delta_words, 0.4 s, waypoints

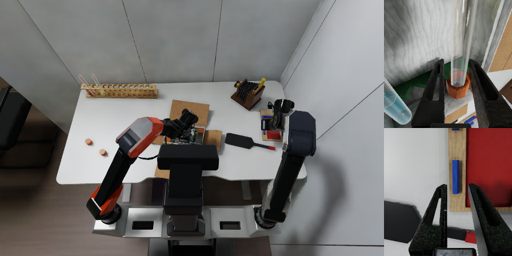R 364 916 503, 3 90 42, 100 0 -7, 19. L -16 956 501, 26 86 44, 17 -49 85, 24. Camera 986, -1 88 48, 100 1 0

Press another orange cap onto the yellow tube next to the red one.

R right 0 tipaway 0 open 1 L left 7 up 36 near 7 tipaway 0 close 1
